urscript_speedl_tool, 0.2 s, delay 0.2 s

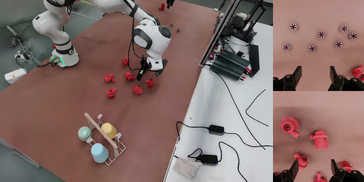R 68 691 642, -20 97 10, -42 1 -91, 71. L 343 595 1433, -1 100 0, -60 -1 -80, 58. Camera 859, 5 80 60, 100 -6 0

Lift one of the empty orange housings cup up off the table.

speedl(in_tool([0.017, 0.009, 0.061, 0.00, -0.05, -0.01]), a=5) # right
rq_move(39) # right
speedl(in_tool([0.006, 0.067, 0.090, 0.00, 0.00, 0.00]), a=5) # left
rq_move(81) # left
